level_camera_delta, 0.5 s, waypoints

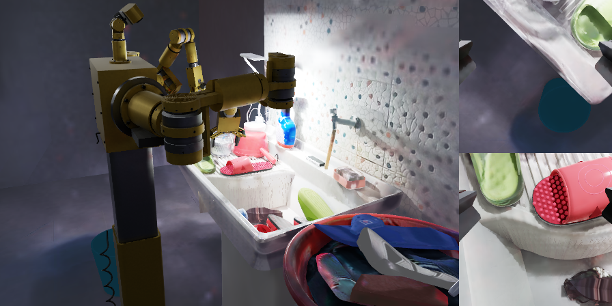R -22 563 1635, -10 78 62, 99 0 15, 87. L -144 514 2004, 14 99 -5, -39 1 -92, 88. Camera 881, 0 34 94, 100 0 0

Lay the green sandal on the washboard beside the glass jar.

R510493488499503500501 L501498499500500499502
